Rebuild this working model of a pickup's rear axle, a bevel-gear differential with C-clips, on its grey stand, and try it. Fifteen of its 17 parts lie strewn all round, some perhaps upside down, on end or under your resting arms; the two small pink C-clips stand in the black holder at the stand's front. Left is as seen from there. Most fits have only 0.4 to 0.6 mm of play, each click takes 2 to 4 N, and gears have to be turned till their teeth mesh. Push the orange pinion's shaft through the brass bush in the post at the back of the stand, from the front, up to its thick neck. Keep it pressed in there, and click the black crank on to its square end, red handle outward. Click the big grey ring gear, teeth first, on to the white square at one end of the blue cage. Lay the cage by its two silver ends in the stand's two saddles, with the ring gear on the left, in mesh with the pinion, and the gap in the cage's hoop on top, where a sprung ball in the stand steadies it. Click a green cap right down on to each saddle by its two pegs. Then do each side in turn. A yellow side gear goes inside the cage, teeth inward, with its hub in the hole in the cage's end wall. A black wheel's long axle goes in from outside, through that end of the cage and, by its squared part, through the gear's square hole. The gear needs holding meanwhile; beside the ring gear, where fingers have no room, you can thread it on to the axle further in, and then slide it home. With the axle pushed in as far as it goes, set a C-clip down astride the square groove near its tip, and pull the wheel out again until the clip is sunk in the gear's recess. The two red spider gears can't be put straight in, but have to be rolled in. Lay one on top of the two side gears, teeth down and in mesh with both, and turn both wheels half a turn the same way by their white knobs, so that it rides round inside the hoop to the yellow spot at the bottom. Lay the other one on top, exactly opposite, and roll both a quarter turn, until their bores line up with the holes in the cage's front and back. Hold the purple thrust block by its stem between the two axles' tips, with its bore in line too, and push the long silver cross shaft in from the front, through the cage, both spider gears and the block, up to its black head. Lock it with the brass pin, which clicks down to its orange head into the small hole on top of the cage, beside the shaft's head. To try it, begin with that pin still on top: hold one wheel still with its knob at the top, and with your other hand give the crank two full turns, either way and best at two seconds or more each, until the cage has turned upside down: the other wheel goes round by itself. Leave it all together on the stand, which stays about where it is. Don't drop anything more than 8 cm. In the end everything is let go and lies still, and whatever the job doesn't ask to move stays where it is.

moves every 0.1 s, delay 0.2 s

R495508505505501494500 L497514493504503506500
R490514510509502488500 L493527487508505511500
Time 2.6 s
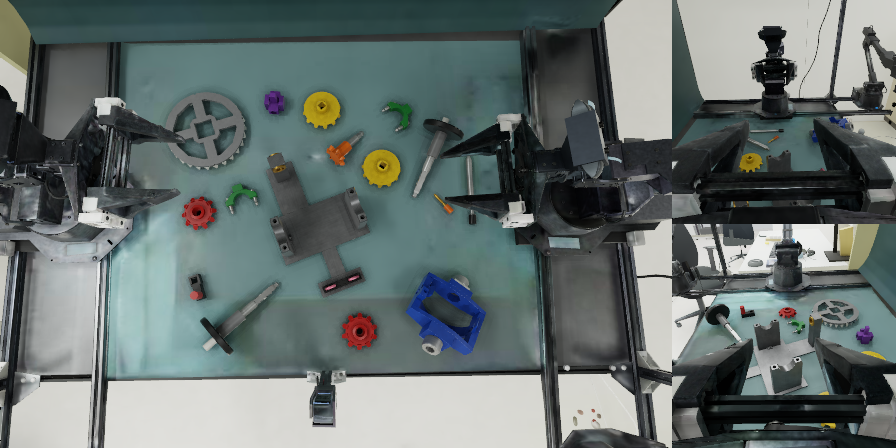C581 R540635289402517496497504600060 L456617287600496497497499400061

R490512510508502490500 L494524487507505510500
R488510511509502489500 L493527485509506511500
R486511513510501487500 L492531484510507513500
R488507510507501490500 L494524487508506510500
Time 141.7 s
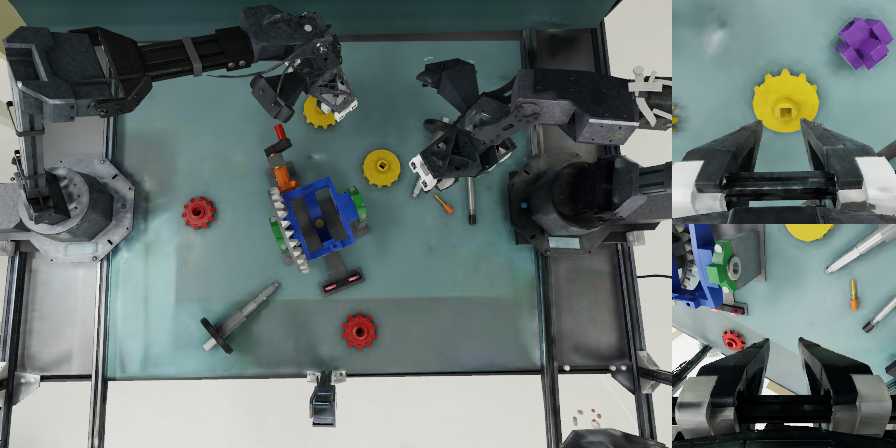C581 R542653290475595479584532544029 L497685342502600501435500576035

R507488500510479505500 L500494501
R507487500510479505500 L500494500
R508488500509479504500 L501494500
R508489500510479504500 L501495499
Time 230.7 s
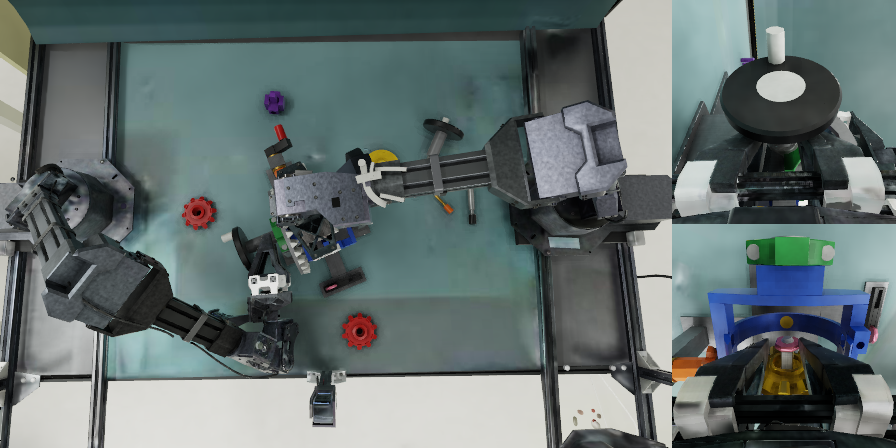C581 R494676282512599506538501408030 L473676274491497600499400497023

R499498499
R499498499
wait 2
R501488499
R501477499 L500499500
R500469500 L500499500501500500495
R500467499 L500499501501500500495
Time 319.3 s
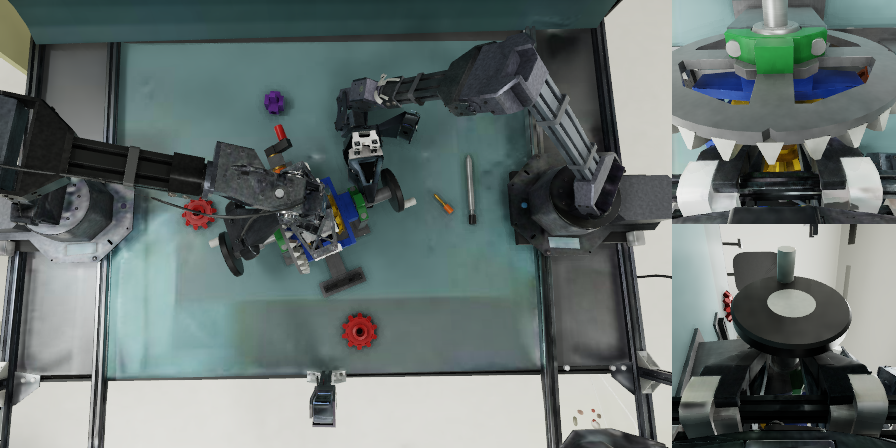C581 R519676288513486402497401514026 L497676281514599505463501593024

L501497500
L501497500
L501497500
L501497499
L500497499
L500497500
L501497500
L501497499
L500498499
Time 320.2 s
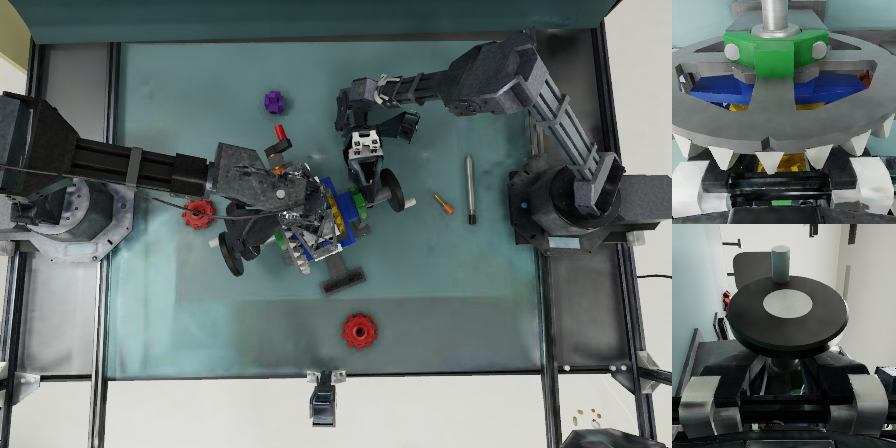C581 R519676288513486402497401514026 L497677281513599505463501593030

L501498500
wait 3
R500500500501499500495 L500488500
R499499500500500500495 L499477500
R499499499500500501494 L501469500
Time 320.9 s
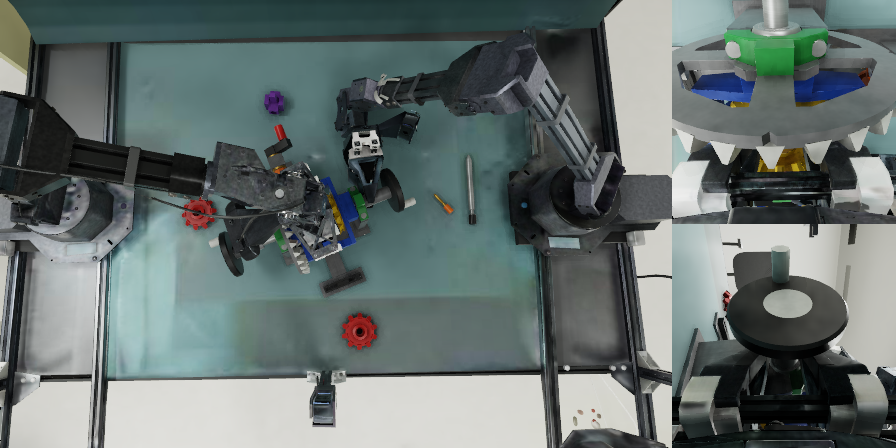C581 R519676288513486402497401513024 L496676282514599505463501593030

R499499499500500501494 L503469500
R499499500500500501495 L502477499
R499500500500500501495 L502487499
R499500500500500501507 L503493499
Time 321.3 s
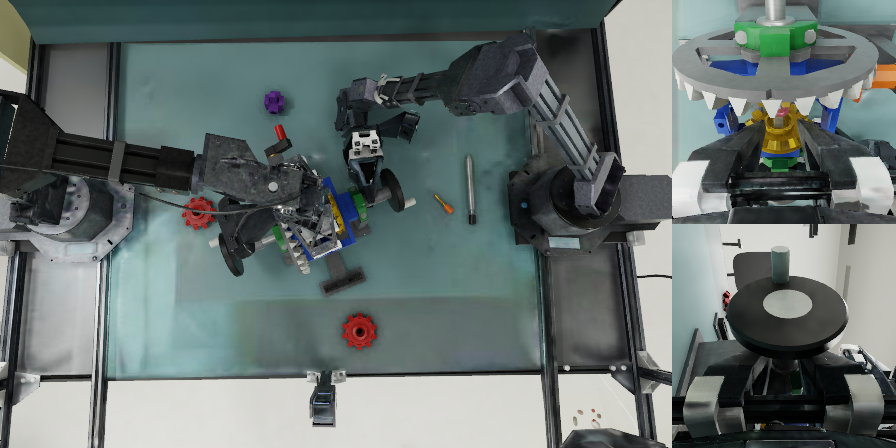C581 R519676288513486402497401514022 L496666282513599505462500593030

R503499501 L503496499
R506499503 L503497499
R509500504 L503497499
R512499505 L503497499
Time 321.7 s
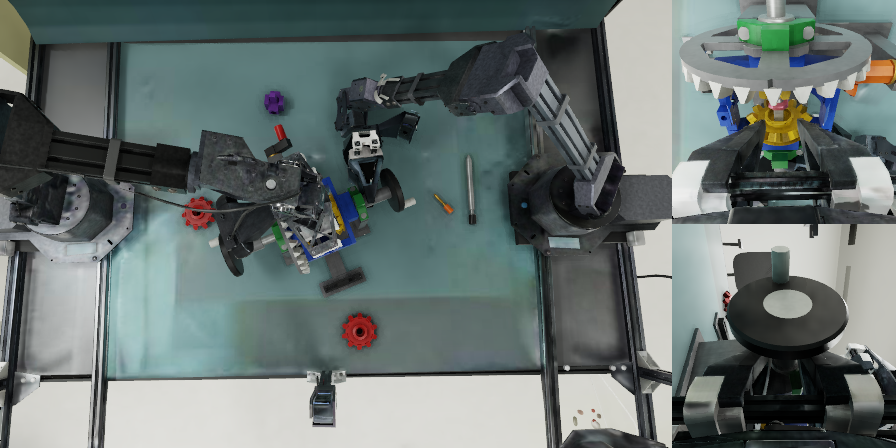C581 R519676288513487402498401513022 L496665282513599505462500593030

R512499505 L502499499
R510500504
R509499504
R509500504
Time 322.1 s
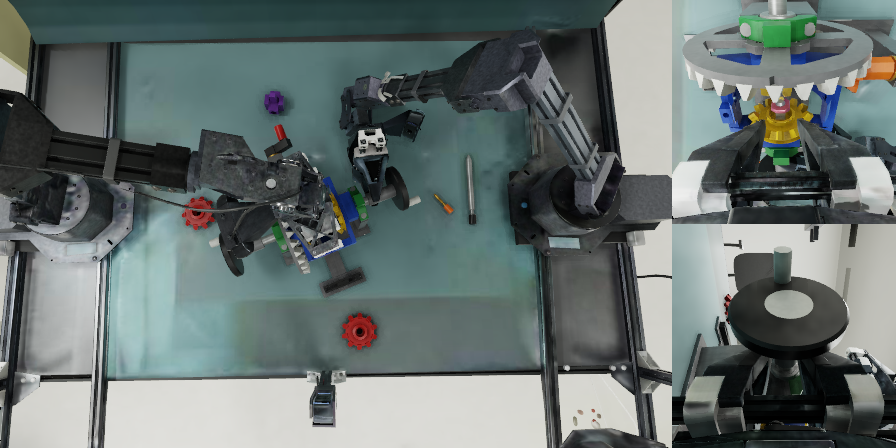C581 R522676289513487402499401513022 L497665282514599505463501593030

R509499504
R508499504
R509500504
R509499504
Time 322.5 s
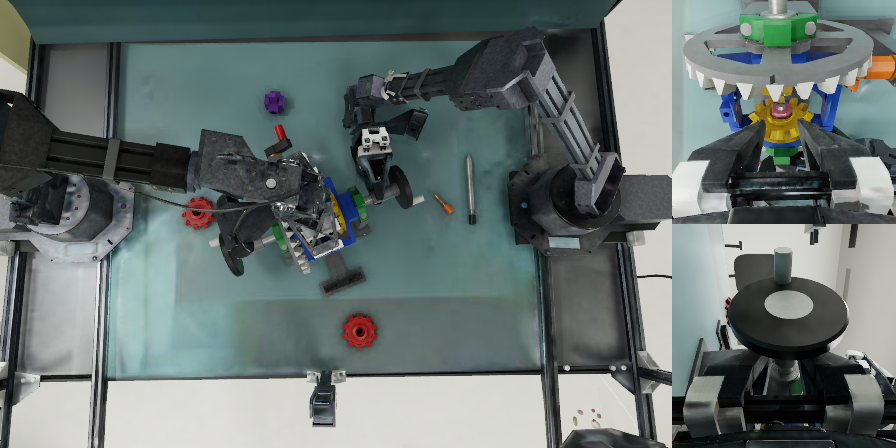C581 R523676290514487402499401513022 L497665282514599505463501593030

R507499503
R505499502
R504499502
R503499502
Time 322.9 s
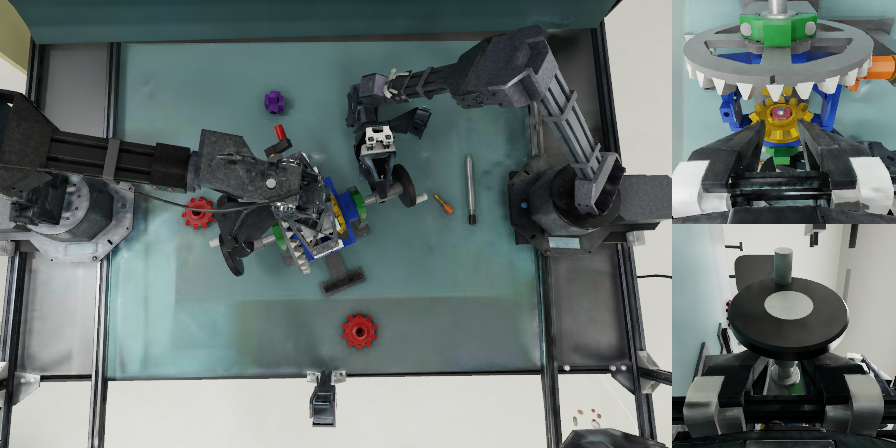C581 R525676290514487402499401513022 L497665282514599505463501593030

R503499502
R502499502
R502499502
R502499502
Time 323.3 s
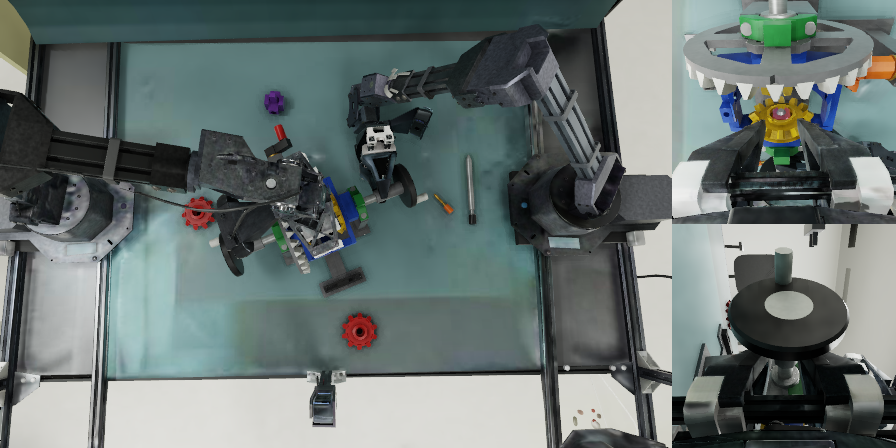C581 R525676290513487402499401513022 L497665281514599505463501593030

R502500502
R502499502
R502499502
R502500502
R502499502
R502500502
R502500502
R502500502
R501499501
R499500499
R499500499500500500514
R500500499500499501513
R500500499500499500508
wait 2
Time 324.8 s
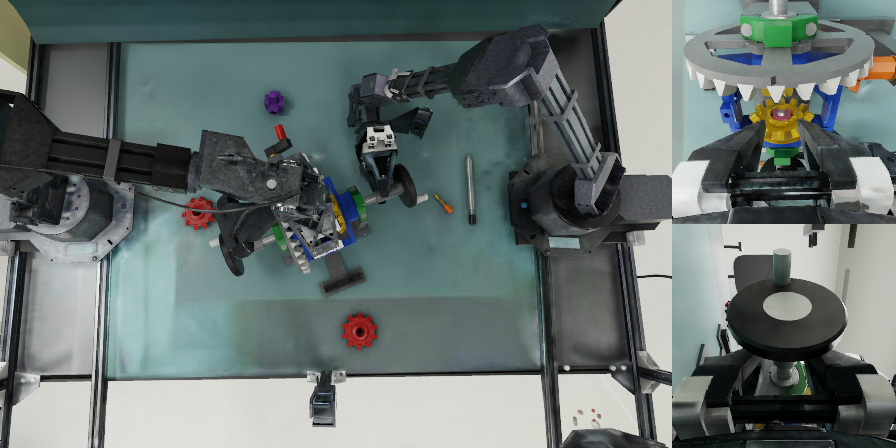C581 R525676290514486402499401514034 L497665281514599505463501593030

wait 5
R498497510 L494486499500500499500
R496493521 L489472498501500498500
R496491527 L485461496501500496500
R495483521 L477462494502500493500
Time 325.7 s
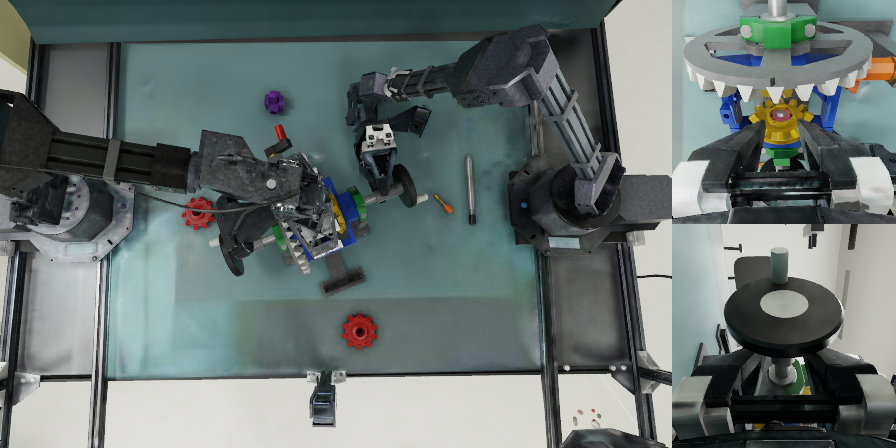C581 R524674293515488402499401512035 L495661281515599505463501593030

R493474514 L469469493504500491500
R492470505 L466476493504500491500
R491465496503498504500 L462486492504500491500
R492463491505497506500 L460494492505500490500
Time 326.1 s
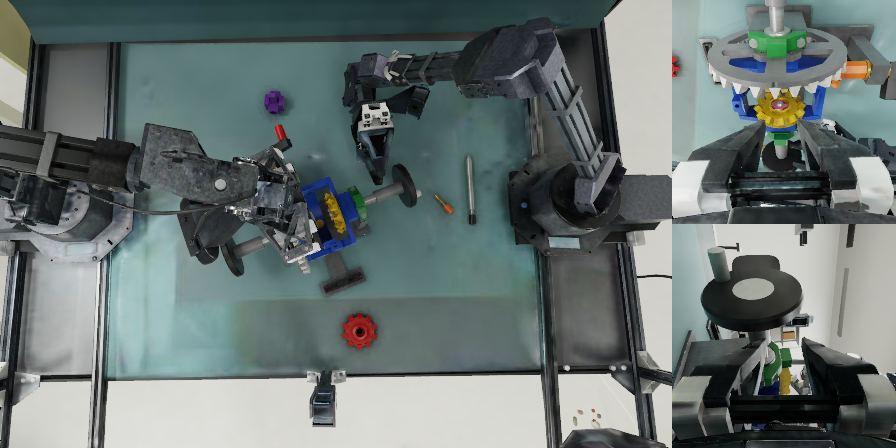C581 R522668298514486402498401513035 L487651279523597508463501593030

R492461486506495508500 L458499491505500490500
R494474488504496506500 L472501494503501493500
R497484488504496506500 L472502495504501494500
R498488487505495506500 L467504496504500493500
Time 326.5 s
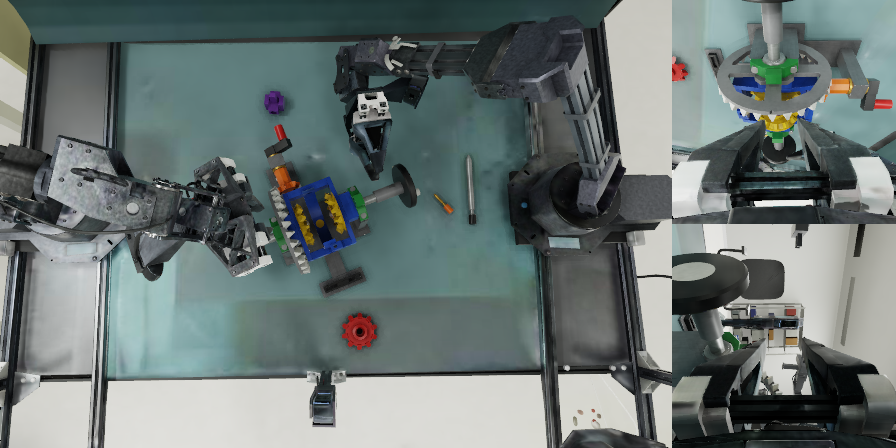C581 R520656295519494402504400507035 L474648275534593512463502593030

R499487486507494508500 L460503492505501491500
R499491488505496506500 L473503494504501494500
R499492486506495508500 L473508495504501494500
R498492484508494510500 L469514496505500493500
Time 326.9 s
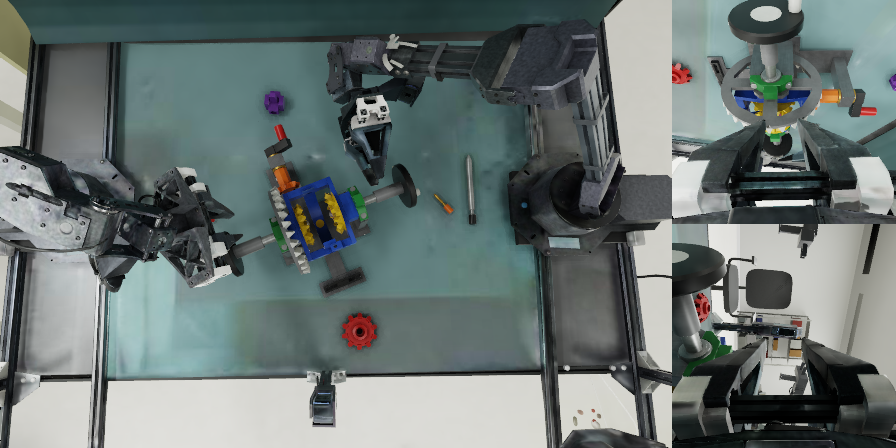C581 R520653291524501403510400502035 L463648272543589515463502593030

R498490481509493511500 L465514493505501492500
R498491479509492512500 L469523493505502493500
R499493479509491512500 L474532496505501495500
R499495480509492512500 L478536497505501496500
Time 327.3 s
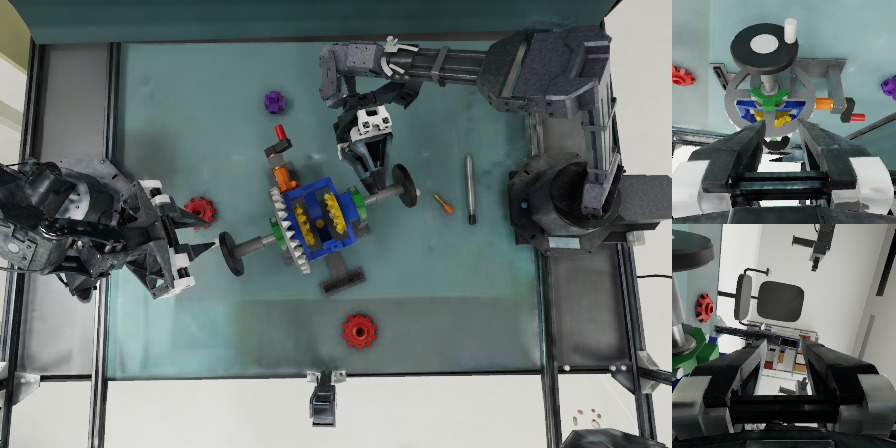C581 R519650286531513406521402493035 L453651270552583519462503592030

R499497480510492512500 L484540499504501497500
R498498481510492512500 L488544500504502498500
R498499481510492512500 L491547501504502499500
R498500476511491513500 L494534502504502501500
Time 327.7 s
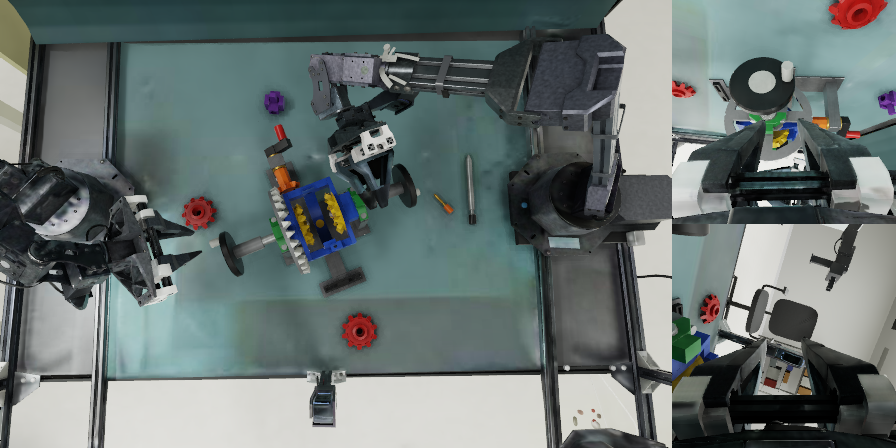C581 R519650280538528412534407485035 L447663268557580520461504592030

R497500474512490515500 L496519503503502502500
R497500471513488517500 L497509504503501501500
R497500471514488517500 L497507504503500501500
R498500471514488517500 L497507504
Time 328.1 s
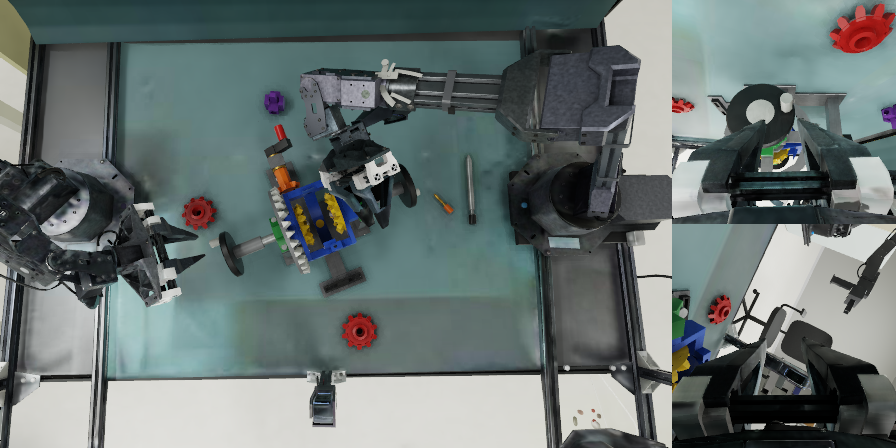C581 R519651272542546422549416477035 L446669268558579521463503593030

R497500472514488517500 L497507504503500502500
R497499472513487517500 L498506503
R496499472513488518500 L499503502
R497500472513488518500 L499502501
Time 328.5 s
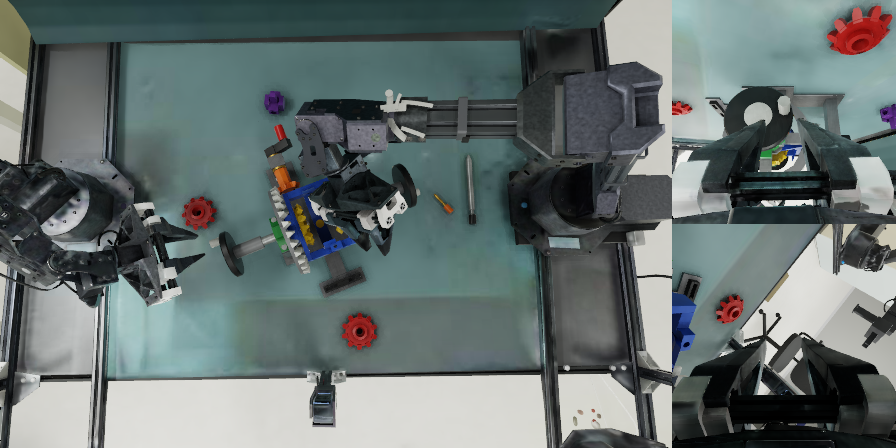C581 R518651261541568440569433472035 L445671269557579522463501593030

R496500472514488518500
R496499472514488517500
R496499471514487517500
R495501472514487517500
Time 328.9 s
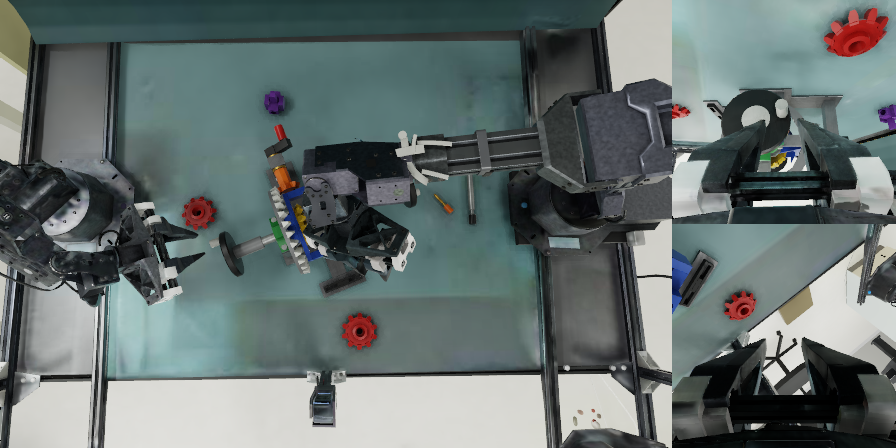C581 R518652253535583456582450473035 L445671269557579523463500593030

R495503472513488517500
R495510472513488517500
R494515472513488518500
R495524473513488517500
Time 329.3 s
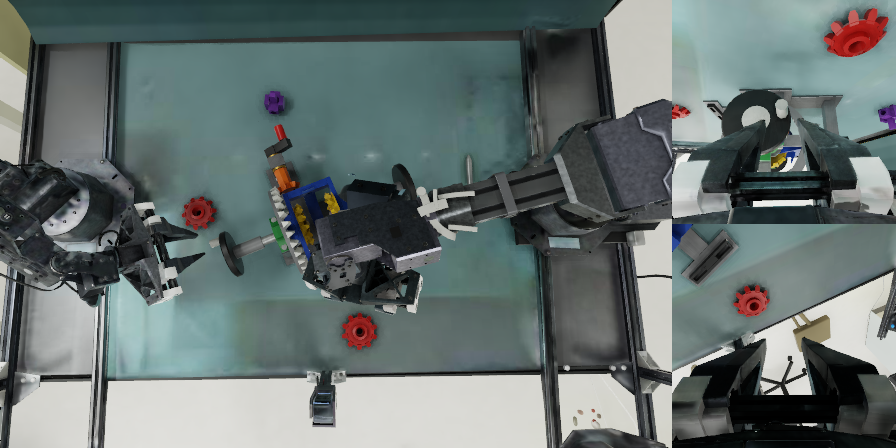C581 R517654244524594475593471480035 L445671269557579523463500593030

R496531475513489515500
R498525483509492510500
R497529488507494508500
R496538490507494507500
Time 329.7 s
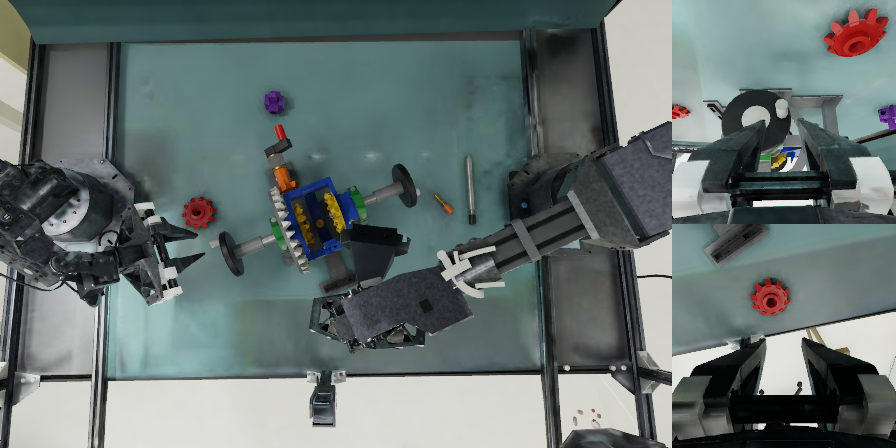C581 R516662234508599491599491490035 L445671269557579522463500593030

R496541490507494506500
R499539491506495504500
R500534493504496502500
R499530497503497501500
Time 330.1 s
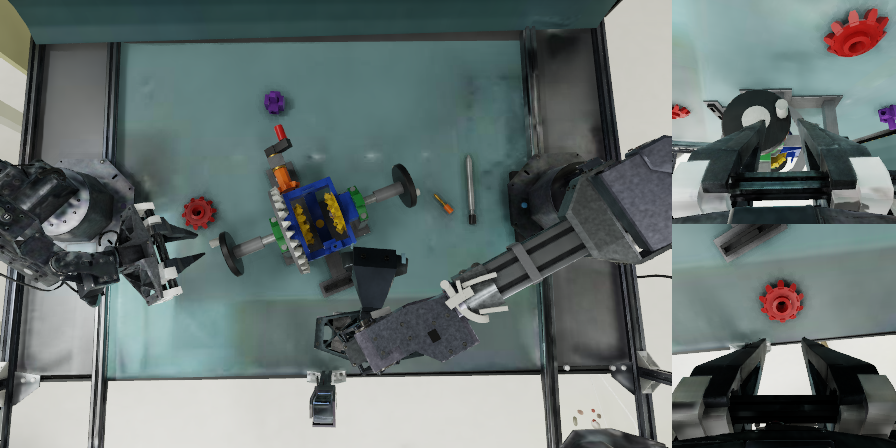C581 R514672231501600497600499494035 L445671269557579522463500593030

R499527499503498501500
R500523499503498501500
R501520498503498500500
R502519498502497499500
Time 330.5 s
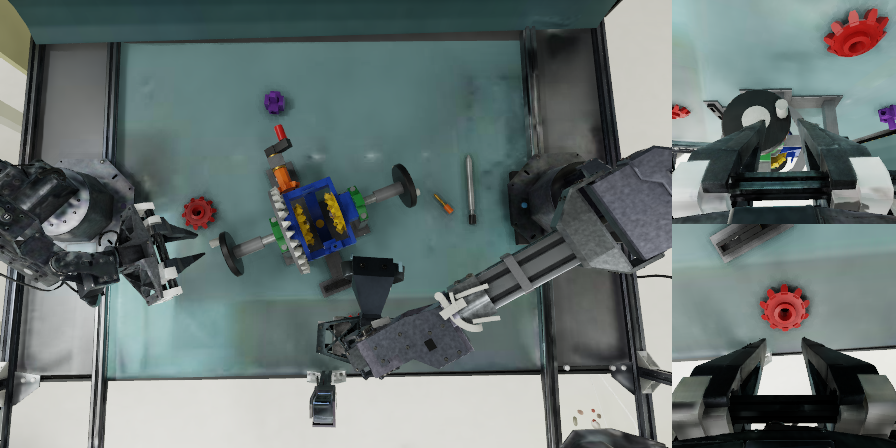C581 R514677231499600498600501494035 L445671269557579522463500593030

R501518498502497500500
R501518499502497500500
R501518499502497500500
R501515499502498500500
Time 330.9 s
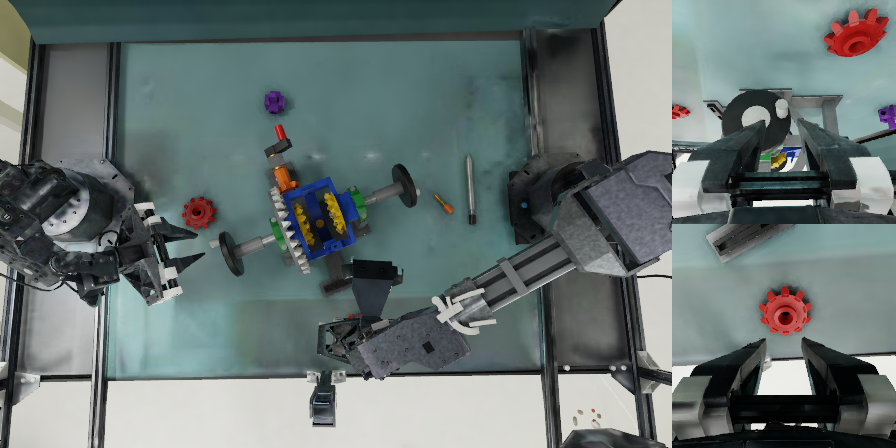C581 R514681231498600499600502495035 L445671269557579522463500593030

R501512500502498499500
R501509500
R502509499502498499500
R501508500
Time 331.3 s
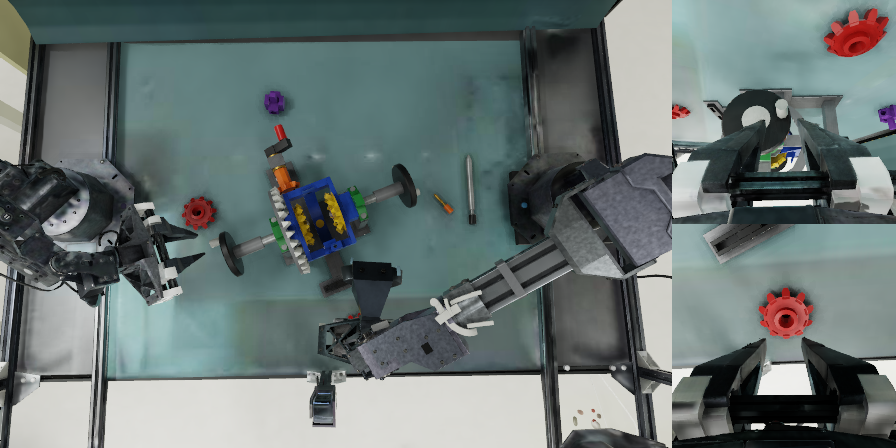C581 R514682231498600499600502495035 L445671269557579522463500593030

R501508499
R501506499
R500504499
hold
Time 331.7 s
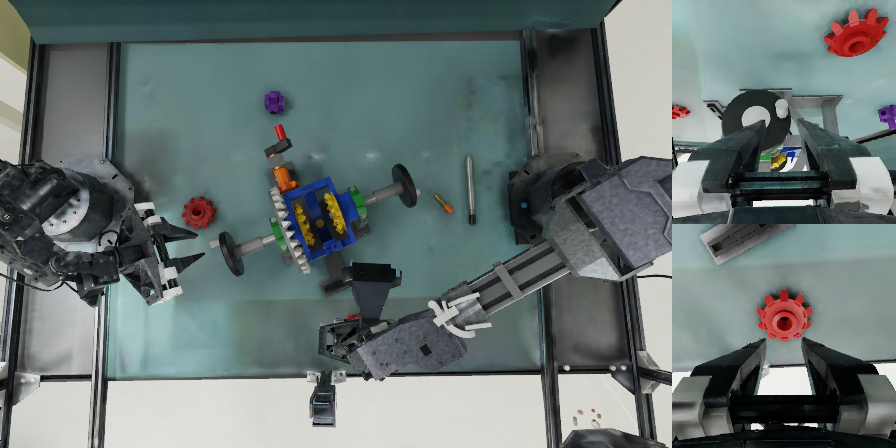C581 R514684230499600501600501496035 L445671269557579522463500593030

hold
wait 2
R500503500
R499505500
R500507501
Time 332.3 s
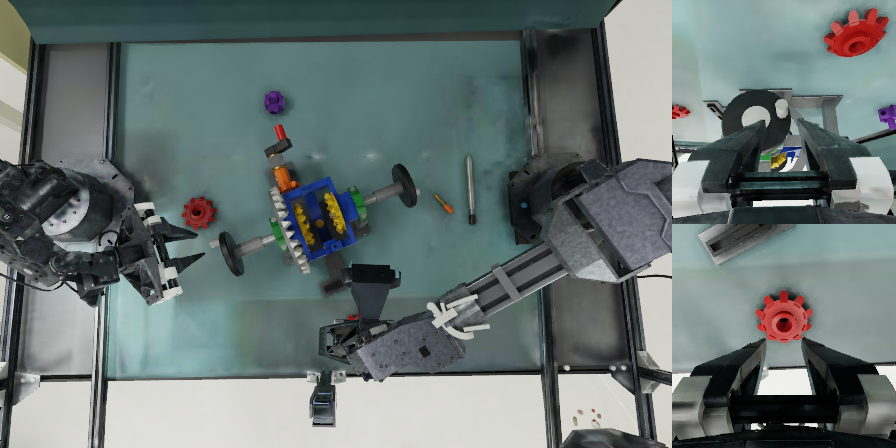C581 R514684230499600501600501496035 L445671269557579522463500593030

R501508501
R501509500
R501509501
R501509501
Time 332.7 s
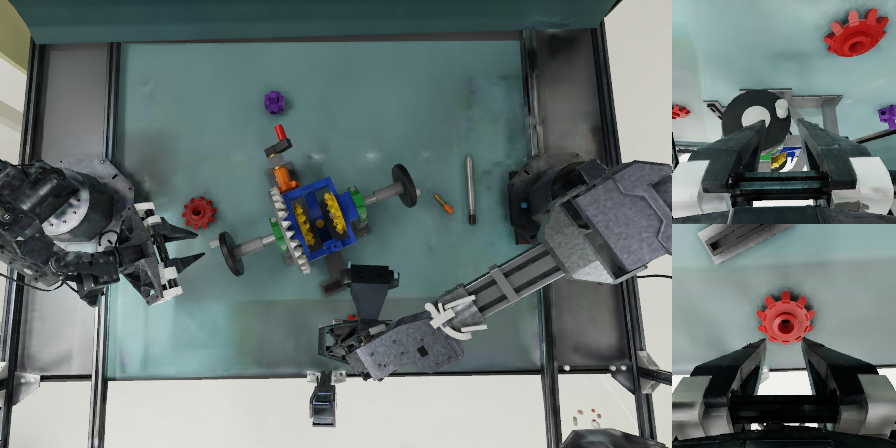C581 R514687230498600501600502496035 L445671269557579523463500593030

R501509501
R500509501
R501509501
R501509501
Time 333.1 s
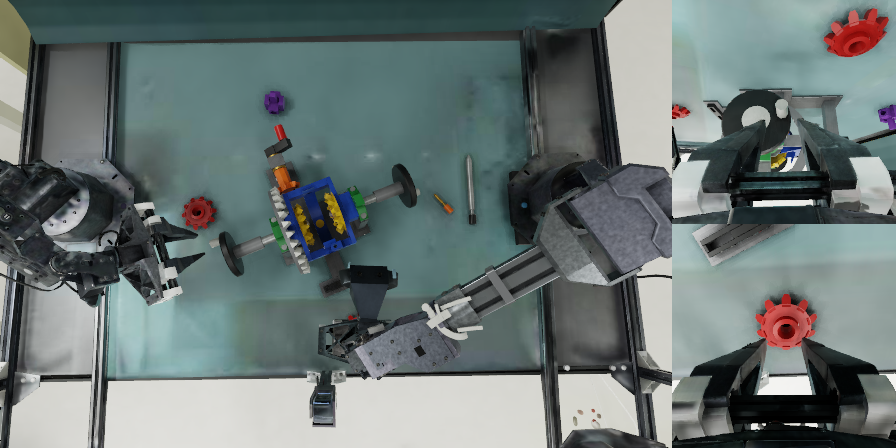C581 R514689230498600501600502496035 L445671269557579523463500593030

R501508501
R501508501
R501509501
R501508501
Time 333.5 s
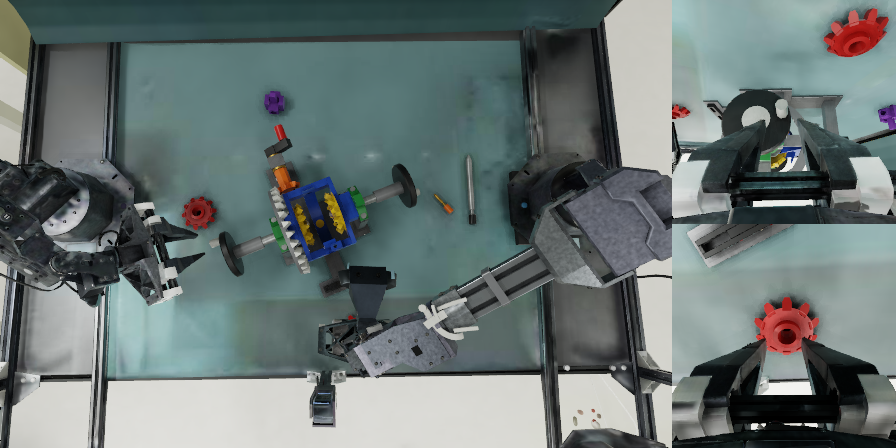C581 R514692230498600501600502497035 L445671269557579523463500593030

R501508501
R501509501
R501509501
R501506501
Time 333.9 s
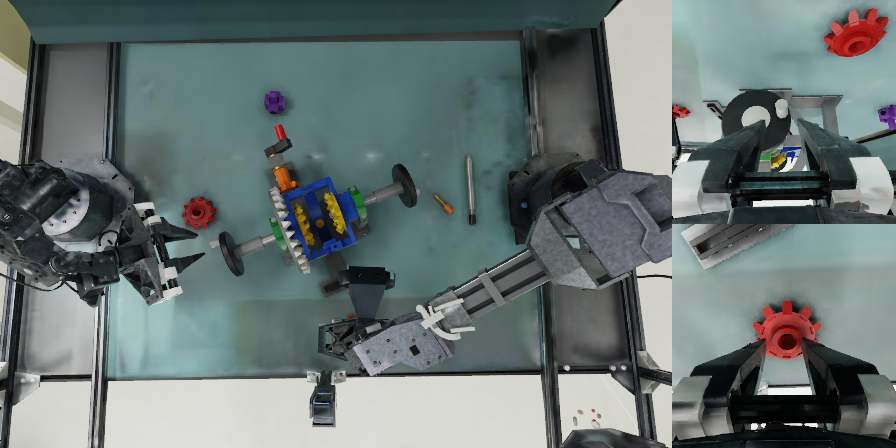C581 R514695230498600501600502497035 L445671269557579523463500593030

R501503501
R502502501
hold
hold
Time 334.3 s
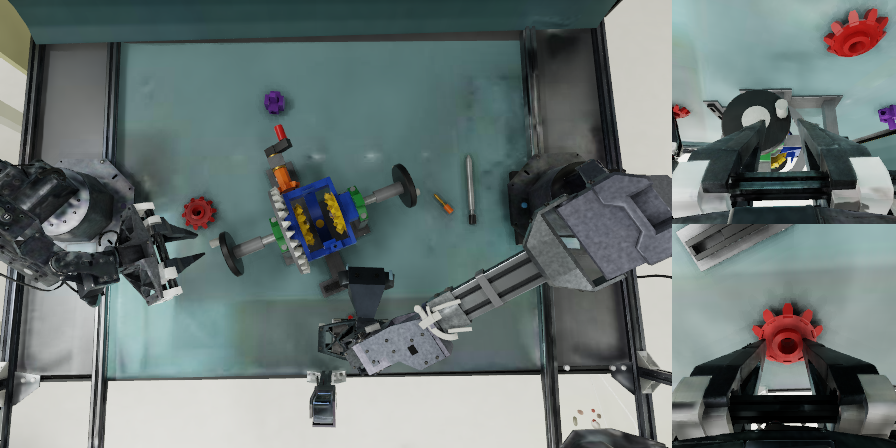C581 R514696230498600501600502497035 L445671269557579523463500593030

hold
hold
R500500500500500500483
R500500501500500500483
